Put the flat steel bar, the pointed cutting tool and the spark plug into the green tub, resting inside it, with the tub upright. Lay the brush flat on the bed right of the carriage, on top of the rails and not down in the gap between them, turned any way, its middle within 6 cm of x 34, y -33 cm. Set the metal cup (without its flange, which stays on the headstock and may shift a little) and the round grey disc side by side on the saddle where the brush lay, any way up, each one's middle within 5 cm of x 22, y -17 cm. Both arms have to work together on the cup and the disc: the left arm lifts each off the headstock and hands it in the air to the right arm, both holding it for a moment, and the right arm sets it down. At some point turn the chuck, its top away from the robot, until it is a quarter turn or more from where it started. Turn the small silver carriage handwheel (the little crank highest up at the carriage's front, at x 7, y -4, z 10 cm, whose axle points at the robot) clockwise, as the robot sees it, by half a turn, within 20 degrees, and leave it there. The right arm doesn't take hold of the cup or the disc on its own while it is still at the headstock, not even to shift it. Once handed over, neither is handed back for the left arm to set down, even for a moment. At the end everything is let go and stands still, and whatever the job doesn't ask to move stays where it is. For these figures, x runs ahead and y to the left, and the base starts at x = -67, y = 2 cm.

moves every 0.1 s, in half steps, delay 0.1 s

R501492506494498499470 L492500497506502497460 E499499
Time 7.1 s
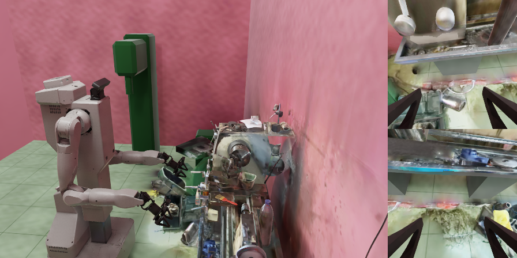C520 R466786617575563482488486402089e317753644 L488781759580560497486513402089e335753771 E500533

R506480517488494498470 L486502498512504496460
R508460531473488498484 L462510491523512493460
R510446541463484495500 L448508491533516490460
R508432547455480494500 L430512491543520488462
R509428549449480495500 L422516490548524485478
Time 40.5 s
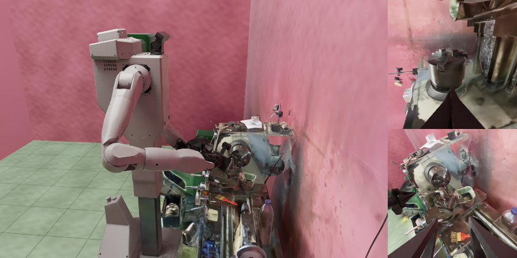C520 R546680613551534579575527440044e415642538 L535717708596525489475597503000e407664782 E500534

hold
hold
hold
E525633
E525633
E513590
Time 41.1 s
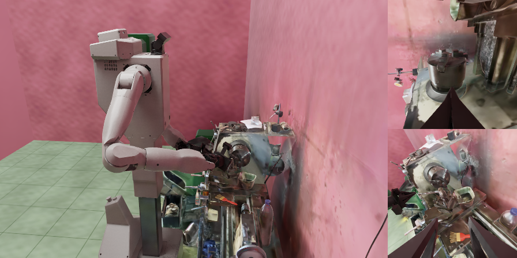C520 R546680613551534579575527440044e416642538 L535717708596525489475597503000e408664782 E502543

E501520
hold
hold
L514500497
L528504493500500498500
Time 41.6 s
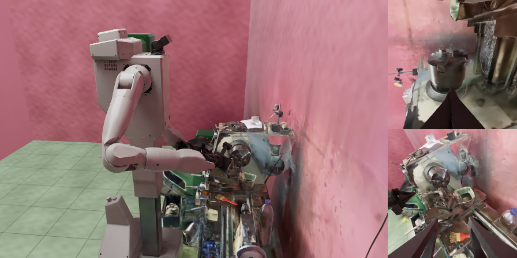C520 R546680613551534579575527440044e416642538 L536717708596525489475597503000e409664781 E505560

L561506485500500494500
L583510477498500494500
L591508476498500494500e554536446
L587504482498500494500e552530450
L560504490
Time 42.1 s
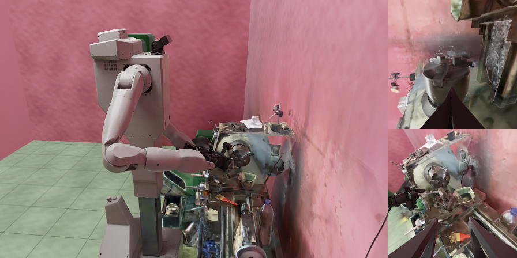C520 R546680613551534579575527440044e416642538 L551720704597522489478598503000e418670774 E505560

L536504497
L514502499
hold
hold
hold
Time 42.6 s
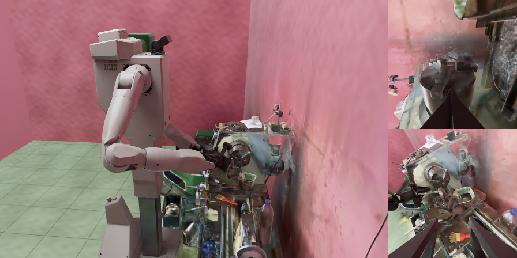C520 R546680613551534579575527440044e416642538 L558721704597521489479598503000e423672770 E505560

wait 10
L500496500
L500496500
hold
L500496500
hold
hold
hold
hold
hold
hold
L502496502
L508494504
L512494505
L516492507
L520488509
L516488509500500502500
L514488509500500506500
L510484506502500508500
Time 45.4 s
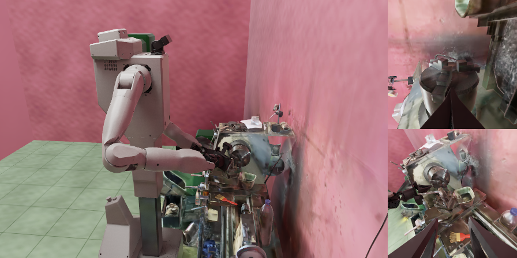C520 R546680613551534579575527440044e416642538 L560721705597523489477597503000e424672771 E505560

L510478504502498506500
L510476502500498508500
L508480502500500510500
L508478504502500510500
L510478506502500512500
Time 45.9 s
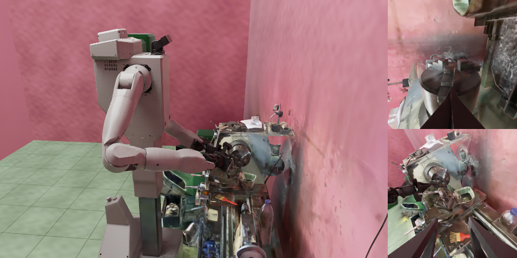C520 R546680613551534579575527440044e416642538 L562718705594532489468595503000e427671774 E505560

L512476503502500510500
L514474499500500510500
L516470499500498508500
L518468499502498508500
L520464499502500506500
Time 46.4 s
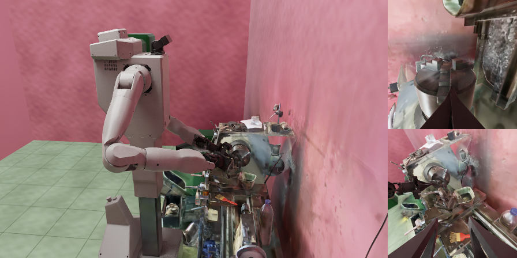C520 R546680613551534579575527440044e416642538 L561718705588546490454589504000e431670777 E505560

L524462499500502506500e516498497
L526460501500500504500e516500493
L528458503502498502500
L532458503502498502500
L534456501502500502500
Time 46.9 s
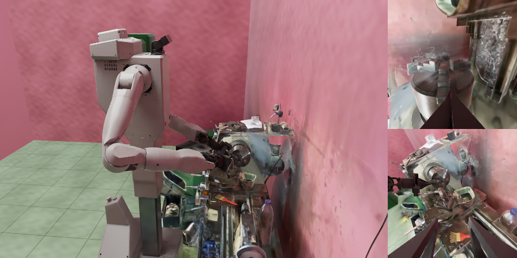C520 R546680613551534579575527440044e416642538 L562717705581557491443582506000e434669778 E505560

L536454501502500502500
L538454500500500502500e528500491
L540452500500500502500e525502487
L542452504502498500500
L544452504502498500500
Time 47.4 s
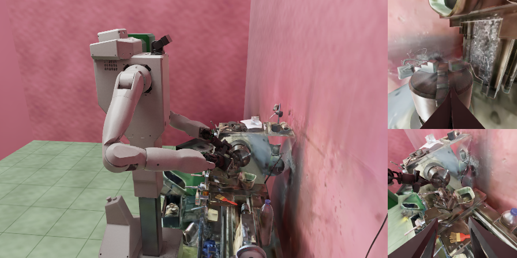C520 R546680613551534579575527440044e416642538 L563716705573568491433573508000e439669778 E505560

L546450504502498498500
L548450504502498498500
L550452502502500498500
L550452502502500500500e535502483
L552454504502500498500e533502481
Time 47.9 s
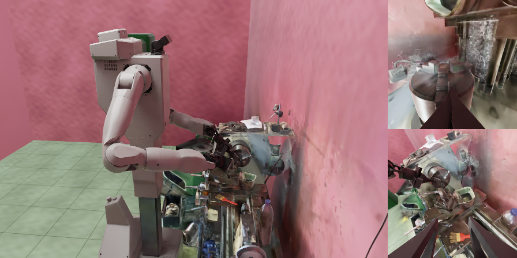C520 R546680613551534579575527440044e417642538 L565714704564576492424564509000e446669777 E505560

L552454504502496498500
L552456504502498498500
L554456504502498498500
L554460504502498498500
L554462506502498498500
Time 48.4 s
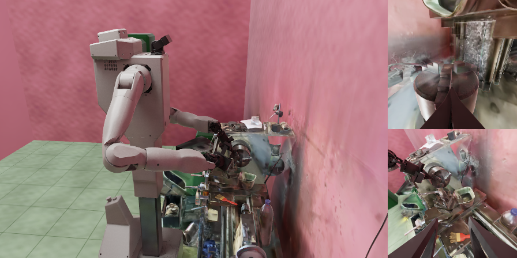C520 R546680613551534579575527440044e417642538 L568711704555583493417556509000e453669774 E505560

L552464506502498498500
L550468506502498500500
L550470506502498502500e539496478
L550472506502498500500e537496479
L550476506502498500500
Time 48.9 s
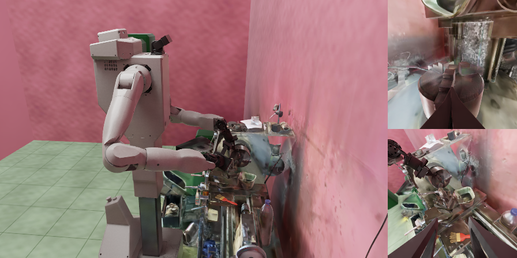C520 R546680613551534579575527440044e417642538 L572709703545589494412546510000e461668772 E505560

L550476506504498500500
L550478506504498500500
L550480506502498500500
L550482506502498500500
L548484508502498500500
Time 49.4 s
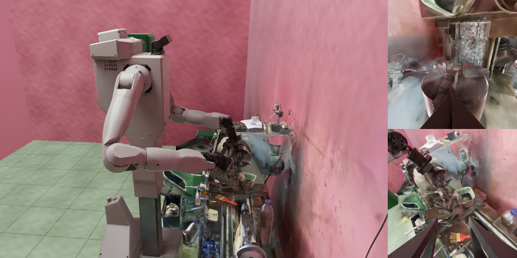C520 R546680613551534579575527440044e417642538 L576709703535594495407535511000e469667769 E505560

L548488508504498500500
L548490508504498502500
L546492508504498502500
L544494508504498502500
L542496508504498502500
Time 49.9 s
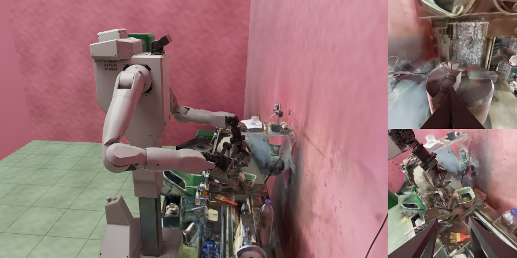C520 R546680613551534579575527440044e417642538 L580708702524597496404525511000e477665765 E505560

L542498508504496504500
L540500508504496504500
L538500509504498502500
L534500509502498500500
L530500509502498498500e524482503
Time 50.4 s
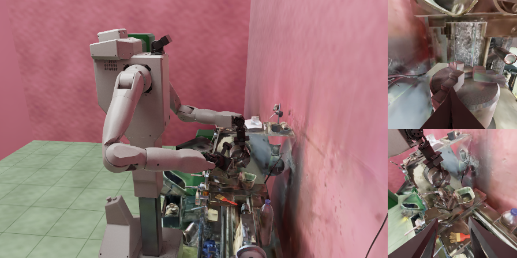C520 R546680613551534579575527440044e417642538 L584709702514599497402515511000e484663761 E505560

L526500509e522482507
L524496509502500494500
L518496509
L514496507
L512496508
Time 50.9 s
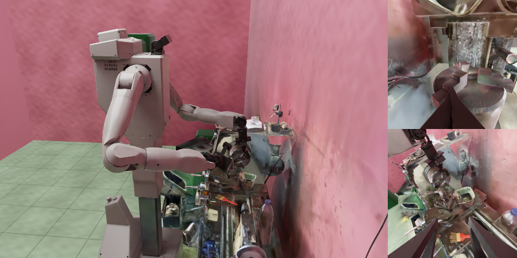C520 R546680613551534579575527440044e417642538 L586710702514599497402514512000e487661761 E505560

L512494508
L510494506
L508494506
L508494506
L506494506
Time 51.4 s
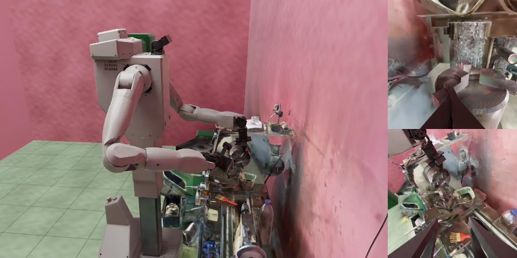C520 R546680613551534579575527440044e416642538 L587710702515599497402515512000e487661761 E505560

L504496504
L504496504
L504496504
L502496504
L502496502
L500496502
hold
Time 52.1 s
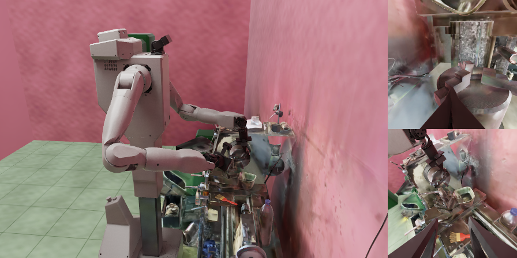C520 R546680613551534579575527440044e416642538 L587710702516599498402516512000e487661761 E505560

hold
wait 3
L492494496
L488488493
L476468491498504506500
L463450488497508512500
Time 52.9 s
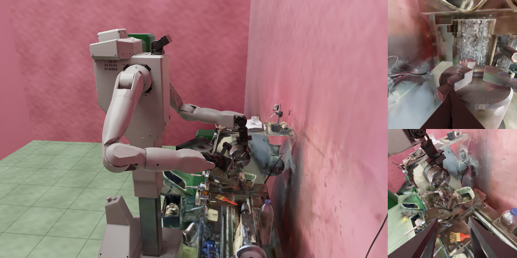C520 R546680613551534579575527440044e416642538 L587708703516599498402516512000e488660763 E505560

L458424496493516518500e522460551
L456406508489524522500e531444567
L460398548493530518500
L465402572495532514500
L456424586498534510500e493424608
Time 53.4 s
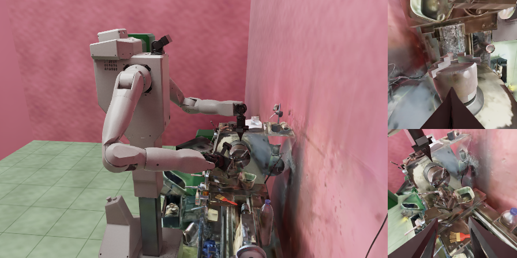C520 R546680613551534579575527440044e416642538 L579687708501600491404503528000e491651776 E505560

L448444592500536506500e481412621
L447452614500542504500e465404630
L448448638500546502500e452394636
L451458658500548502537e440384639
L447470670500550502537e430376635
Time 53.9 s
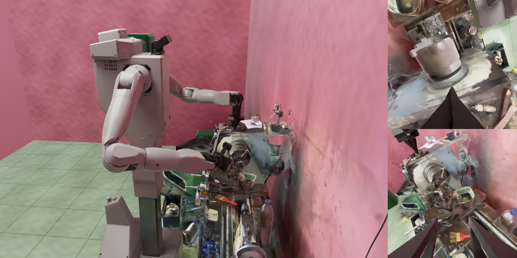C520 R546680613551534579575527440044e416642538 L571677728496600492414501551004e487636796 E505560

L445488676500550504528e423376627
L446500682500550504508e417376618
L447512670500544506500e424388599
L453518654500536506500e431402581
L461518614500524506500e450426556
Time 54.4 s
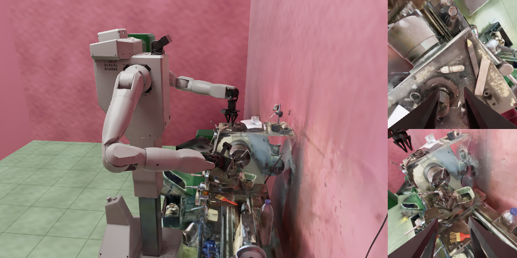C520 R546680613551534579575527440044e416642538 L566675754495600493430502572035e477619814 E505560

L471518575500512506500e469452533
L483512529
L490510488
L489508476
L489508480
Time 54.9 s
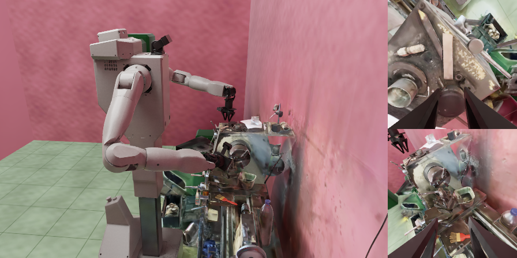C520 R546680613551534579575527440044e417642538 L563676770494600495435500576035e471610821 E505560

L489506484
L489508484
L492506488
L496502494
hold
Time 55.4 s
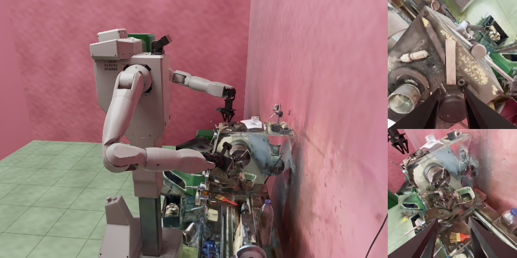C520 R546680613551534579575527440044e417642538 L562677768493600494436500576035e471611821 E505560

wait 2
L498502498
L496506496
L494510496
L494512494502498500500
L496510494
L496510494
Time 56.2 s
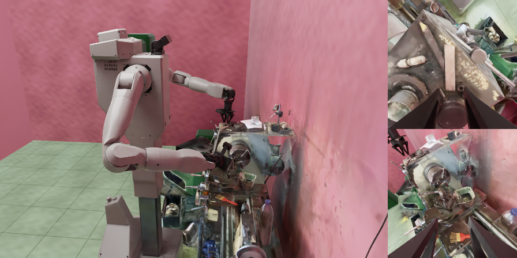C520 R546680613551534579575527440044e417642538 L561680767492599494436499576035e471611821 E505560

L496510494
L496510496
L496510496e502490502
L496510496500498500500e502490502
L502502500
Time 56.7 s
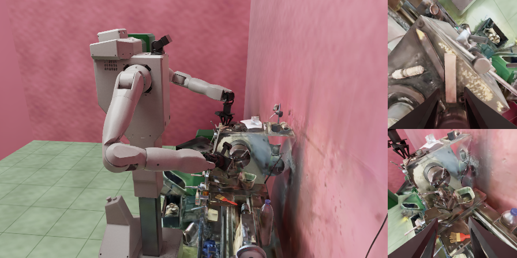C520 R546680613551534579575527440044e417642538 L558685765490599494436499577035e470612821 E505560

L510496502
L508504502
L504506502
L504506504
L504510502
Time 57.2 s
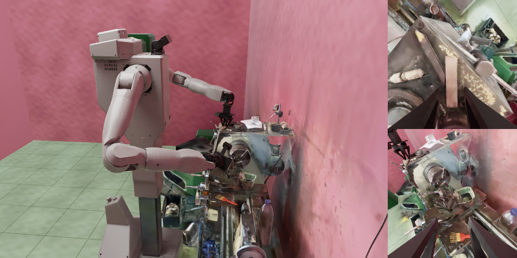C520 R546680613551534579575527440044e416642538 L559685765492599494436500576035e471612820 E505560

L502512502
L500512502
L500510502
L502510504
L502510502
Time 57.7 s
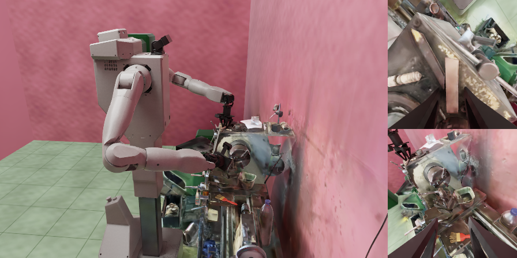C520 R546680613551534579575527440044e416642538 L559688764492599494435500576035e471613820 E505560

L500500500
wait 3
L500500502500500500483
L502498502500500500483
L500496504500500502491
L500494504
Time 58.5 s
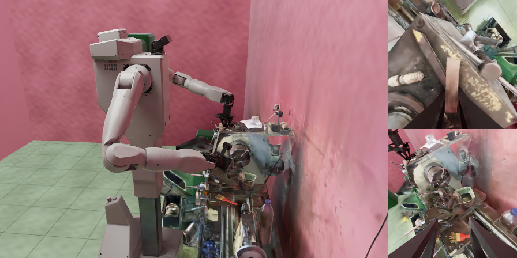C520 R546680613551534579575527440044e416642538 L559688764493599493435501576018e471613820 E505560

L502496506502500500482
L502496506502500500482
L502496504500500500484
L500496504500500500484
L502494504500500500484
L502482504
L500470502
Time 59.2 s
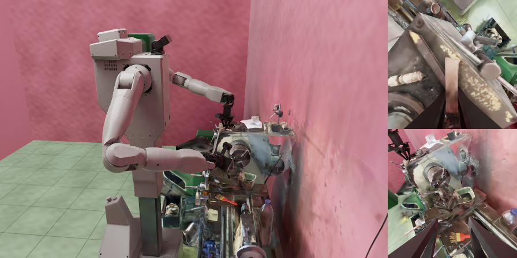C520 R546680613551534579575527440044e416642538 L559688764492599493435500576017e471613820 E505560

L500446500
L504422502
L510424500
L512440502
L504470500
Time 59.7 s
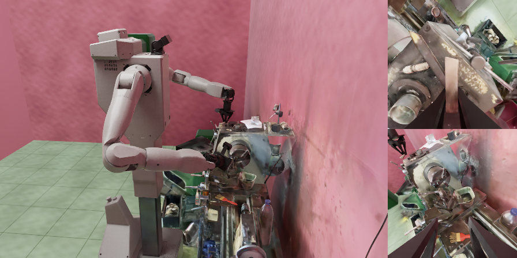C520 R546680613551534579575527440044e416642538 L559677765491599493435500576017e471609822 E505560

L500486498
L500492498
L500492498
L502492498
L502490498
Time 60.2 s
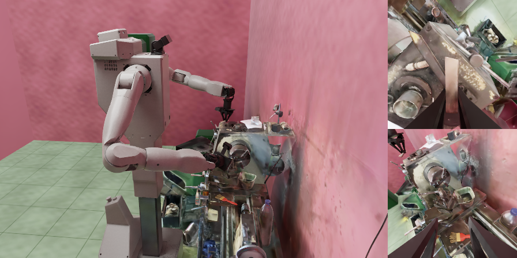C520 R546680613551534579575527440044e416642538 L559675765491599493436499576017e471608822 E505560

L502492498
L502492498
L502494500
L502494500
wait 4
L500506498
L500514498
L500536496
L498552494
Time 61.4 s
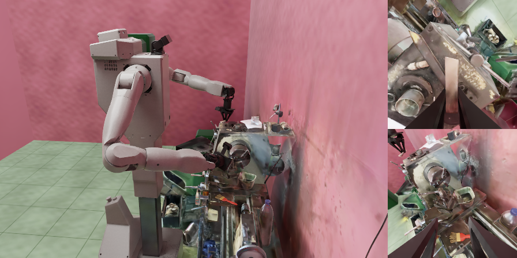C520 R546680613551534579575527440044e416642538 L560675765492599493435500576016e471609822 E505560

L496558492
L494556490
L496540494
L498528496
L500516498
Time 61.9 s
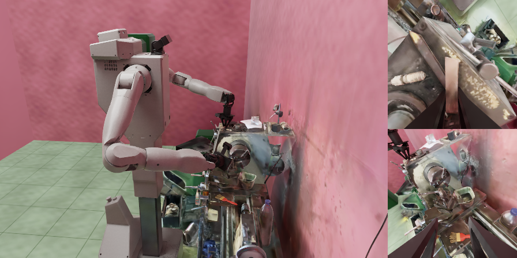C520 R546680613551534579575527440044e416642538 L559687763491599493435500576016e471613820 E505560

L498510498
L498506502502500500514
L498506500502502500508
L498504500500502502506
L498504500
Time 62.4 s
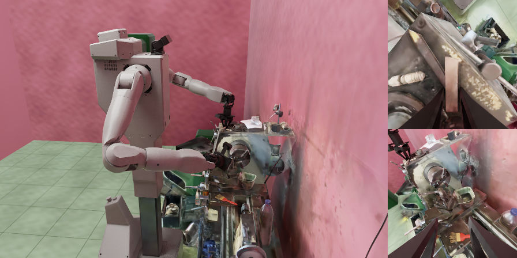C520 R546680613551534579575527440044e416642538 L560688764492599494435499576023e471614820 E505560

L498506498
L498502498
L500500500e502490502
L502500502
L506498506
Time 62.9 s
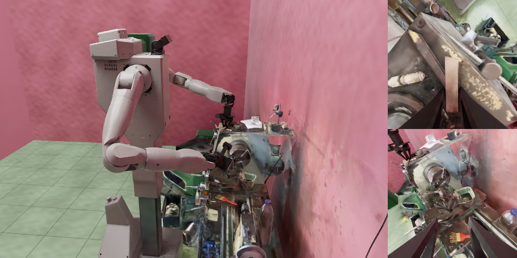C520 R546680613551534579575527440044e416642538 L560688764491599494436499577023e472614819 E505560

L508496510
L506498510
L506498508
L504498508502498498476
L502498506502498498476
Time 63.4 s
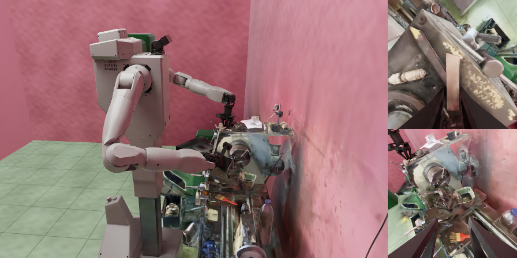C520 R546680613551534579575527440044e416642538 L561688764491599493436500577020e472613819 E505560

L498500506502500500484
L500498502500500500485
L500498502500500500485
L500486502
L500472502
L500446502
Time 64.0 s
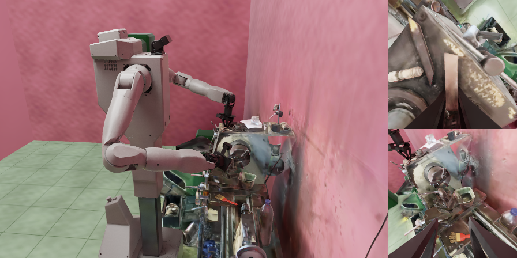C520 R546680613551534579575527440044e416642538 L561688764492599493435500576017e472613819 E505560

L502424502
L508428502
L508446504
L500474502
L498490500
